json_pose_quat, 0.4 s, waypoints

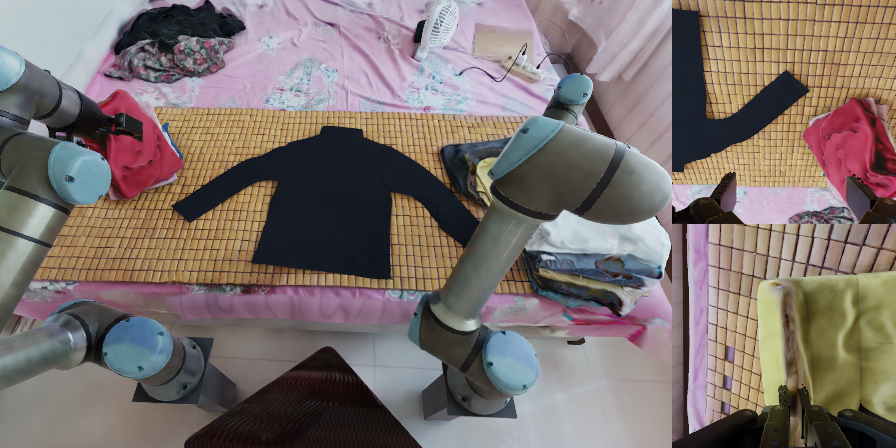R 668 -667 167, 32 -33 -89, -19 89 -40, 9. L 380 447 434, 50 2 -87, -4 100 0, 88. Camera -191 -38 992, 55 2 -84, 4 -100 0
{"right": {"position": [0.668, -0.667, 0.167], "rotation": [0.142, -0.128, 0.963, -0.191], "gripper": 0.009}, "left": {"position": [0.380, 0.447, 0.434], "rotation": [0.258, -0.018, 0.966, 0.003], "gripper": 0.088}}

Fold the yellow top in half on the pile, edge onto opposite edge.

{"right": {"position": [0.660, -0.641, 0.176], "rotation": [0.150, -0.140, 0.954, -0.220], "gripper": 0.000}}
